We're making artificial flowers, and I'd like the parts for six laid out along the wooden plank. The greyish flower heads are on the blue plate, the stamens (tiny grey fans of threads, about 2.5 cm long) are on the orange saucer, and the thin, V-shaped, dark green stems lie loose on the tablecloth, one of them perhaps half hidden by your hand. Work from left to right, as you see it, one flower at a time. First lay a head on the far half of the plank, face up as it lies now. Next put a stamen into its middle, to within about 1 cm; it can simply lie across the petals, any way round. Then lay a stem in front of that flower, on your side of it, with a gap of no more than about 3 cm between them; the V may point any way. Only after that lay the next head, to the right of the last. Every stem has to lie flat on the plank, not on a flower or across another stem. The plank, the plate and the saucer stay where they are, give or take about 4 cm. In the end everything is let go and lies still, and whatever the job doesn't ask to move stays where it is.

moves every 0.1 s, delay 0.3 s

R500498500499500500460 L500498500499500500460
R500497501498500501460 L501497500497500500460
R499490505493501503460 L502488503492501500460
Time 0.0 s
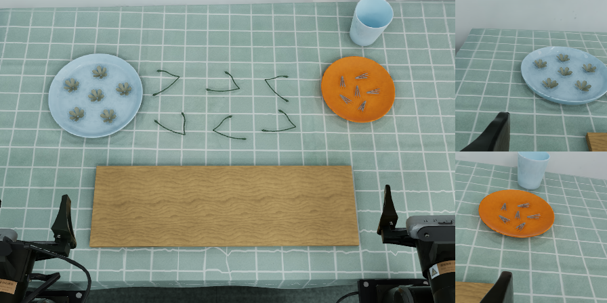C570 R580671296505534594599484500100 L432672293501530595600498499100

R499485509488501504460 L504480505487502500478
R498480517484502505465 L505473513482503500492
R497479524482502507483 L506472519478504500500
R497484532480503507500 L507475527476504501500
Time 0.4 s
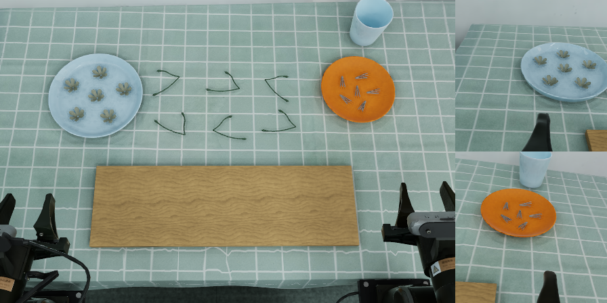C570 R580670297505536593599485501053 L432671293501533594600498499053

R496488538479503507500 L508479533475504501500
R495496544479504507500 L508487539475503501500
R495502548479504507500 L508492544475503502500
R494512551479504506500 L509501548475502502500
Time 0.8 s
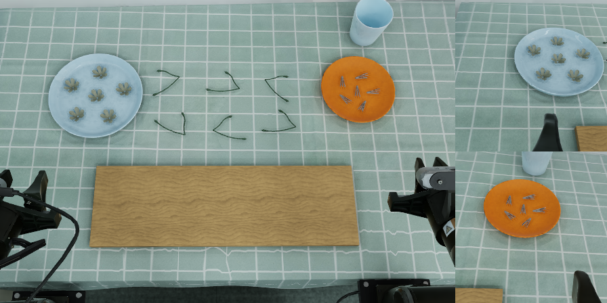C570 R579662306504556583600490501019 L433660300505556582600498496045

R493519553479504506500 L509508551475502502500
R492530554479505505500 L509518552475502503500
R492537554478505505500 L510526553475503503500
R491548552478506504500 L511536551475503504500
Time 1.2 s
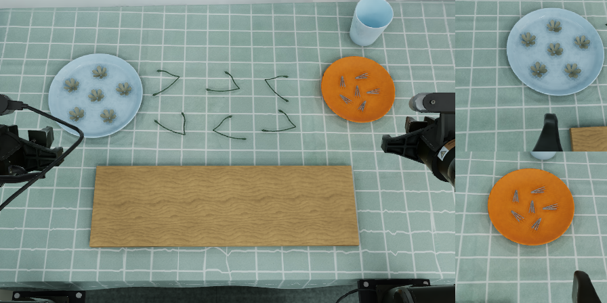C570 R577662322503574567600496500019 L435657316507577563600497493045

R491554550479506504500 L512543550476502504500
R491558541481506503500 L512553546476502505500
R492558534482505503500 L512560543475502505500
R494542521487504502500 L510561534477501505500
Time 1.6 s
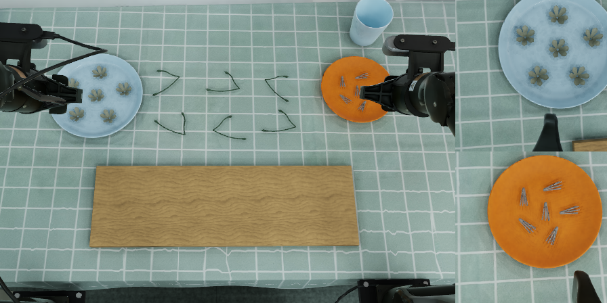C570 R574675341503589546600499495019 L438667335506592538600497491045

R496527511491503501500 L509559526479501504500
R498512503496502501500 L507542514486501503500
R499505501 L505526506491501502500
R499503499 L503510501496500502500
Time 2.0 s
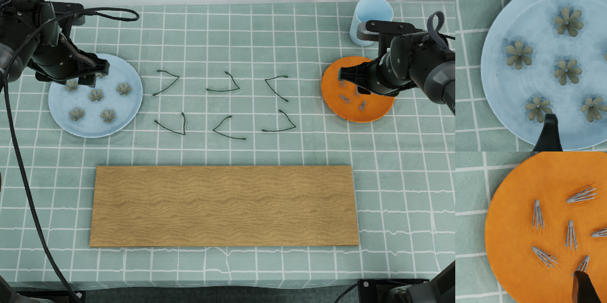C570 R571692352503595530600500491019 L441687350502599512599499489045

R499503499 L502502500
R500502499 L502500498
R500502500 L502500498
R500502500 L502501498
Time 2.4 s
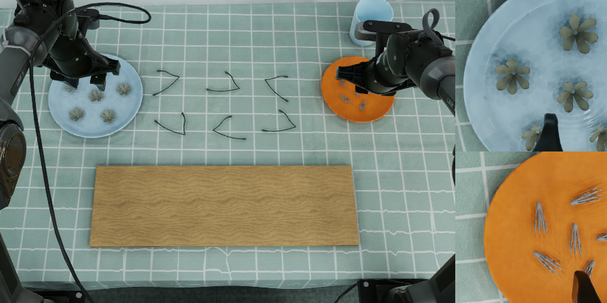C570 R571694353503596528600500491019 L441696353501600503599500489045

L502501498
L502501498
hold
hold
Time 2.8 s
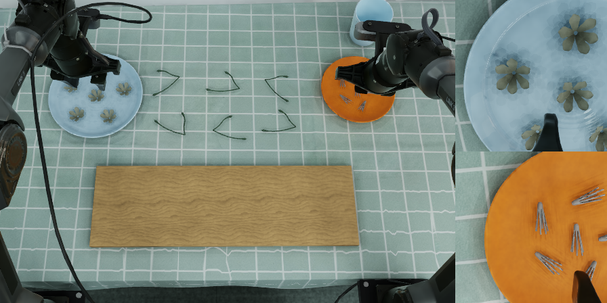C570 R571694353503596528600500490019 L442696353500600503599500489045

hold
hold
L499507500
L499514500
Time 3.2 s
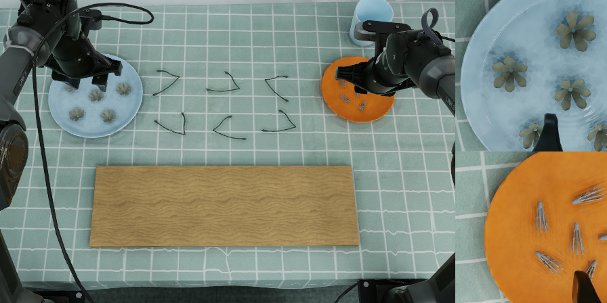C570 R571694353503596527600500490019 L442696352500600502599500489045

L499524501
L498530500
L499531501
L499529501
L499522502
L499516502
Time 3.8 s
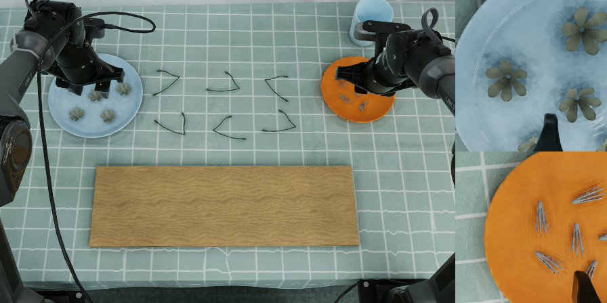C570 R571695353503596527600500490019 L442703351499600500599501489045

L499509502
L499505501
L499504501
L499504501
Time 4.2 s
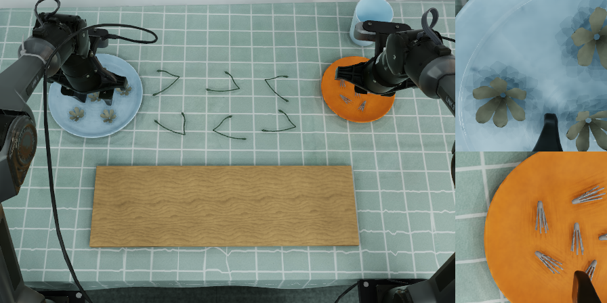C570 R571695353503596527600500490019 L442709351499600500599501489045

L499504501
L499504501
L499504501
L499503501
L499503501
R500507502500498500500 L499502501
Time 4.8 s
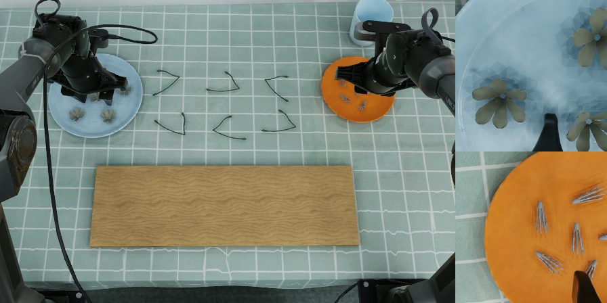C570 R571695353503596527600500490019 L442710351500600501599501489045

R500515504499496500500 L499501501
R501523508500493500500 L499501501500500499477
R502526511501490499500 L499501501500500499477
R503525513502492499500 L499502501500500500488
R503523512503495499500 L500501500500500500489
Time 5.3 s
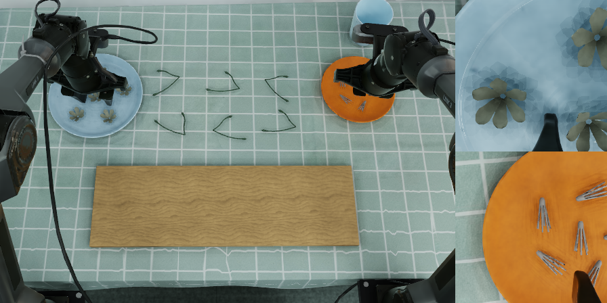C570 R570698353502597525600500491019 L442710352499600501599501489040

R503517511503498500500 L500501500500500500490
R503511509503499500500 L500501500500500499490
R503505506 L500497500
R502502505 L500492500
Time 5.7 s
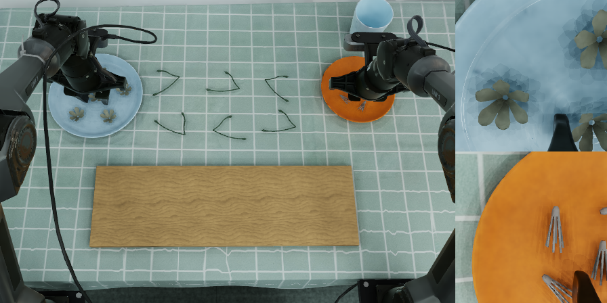C570 R570706354501597524600499499019 L442710352499600501599501489033

R502502503 L502481495500501500490
R503502503 L504470491
R503502503 L510463472500506500490
R503502503 L515462453499509500490
